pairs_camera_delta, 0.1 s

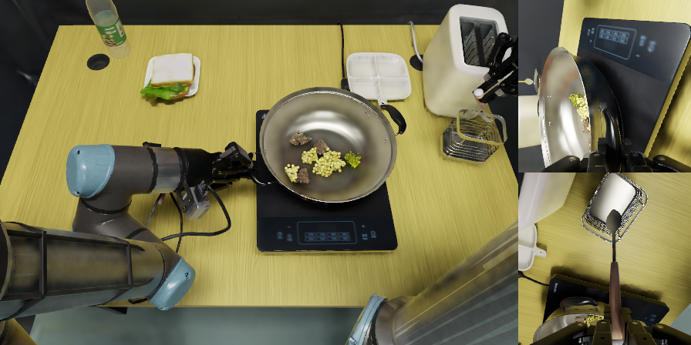R 407 -143 657, -47 55 69, 31 84 -45, 13. L -15 -6 716, 75 -1 66, -53 58 62, 19. Camera 758, 0 -47 -88

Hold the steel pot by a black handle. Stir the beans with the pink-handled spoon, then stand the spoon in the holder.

R: position x=+5 y=+11 z=+23 rotation rx=-0.1 ry=+0.0 rz=+0.2 grip=-13 | L: rotation rx=-0.1 ry=+0.1 rz=+0.0 grip=-19
